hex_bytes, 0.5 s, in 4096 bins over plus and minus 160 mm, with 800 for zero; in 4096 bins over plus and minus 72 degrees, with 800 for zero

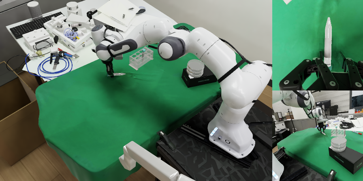R -140 1032 1096, 18 98 1, 8 -1 -100, 40. Camera 1053, 1 74 68, 100 -1 0

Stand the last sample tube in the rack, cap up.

7FE8038078008008008C3
